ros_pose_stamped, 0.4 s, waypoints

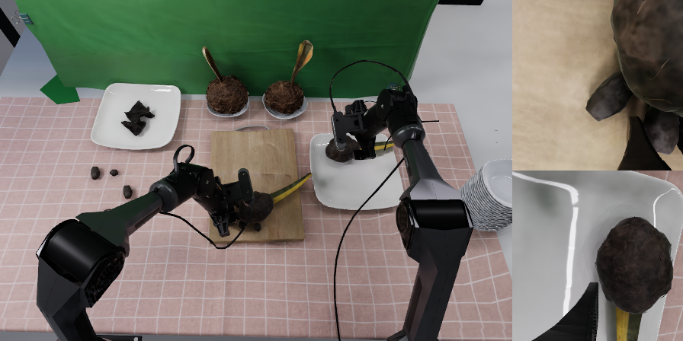R 511 -248 102, 28 15 -95, 94 15 30, 90. L 316 54 38, 5 -29 -96, -98 -22 1, 30. Camera -28 0 863, 50 -1 -87, 2 -100 2
right_pose: {position: {x: 0.5106, y: -0.2478, z: 0.1018}, orientation: {x: 0.636, y: 0.755, z: 0.152, w: 0.059}}
right_gripper: {position: 0.0903}
left_pose: {position: {x: 0.3156, y: 0.0537, z: 0.0382}, orientation: {x: 0.772, y: -0.619, z: 0.112, w: 0.095}}
left_gripper: {position: 0.0299}

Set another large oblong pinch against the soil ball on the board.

right_pose: {position: {x: 0.5108, y: -0.2479, z: 0.1017}, orientation: {x: 0.635, y: 0.755, z: 0.152, w: 0.059}}
right_gripper: {position: 0.0913}
left_pose: {position: {x: 0.3173, y: 0.0847, z: 0.0922}, orientation: {x: 0.842, y: -0.523, z: 0.100, w: 0.084}}
left_gripper: {position: 0.0303}
